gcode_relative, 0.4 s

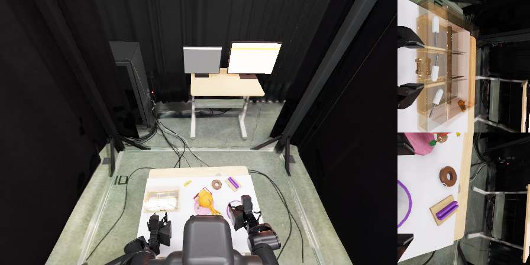R 364 -237 151, 82 8 -57, 12 -99 3, 105. L 320 240 82, 88 2 -47, 2 -100 0, 56. Camera -42 38 1211, 68 -4 -73, -3 -100 2

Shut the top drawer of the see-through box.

T2 G91 G1 X18.9 Y0.7 Z-0.1 A0.0 B0.0 C0.0 S54.6
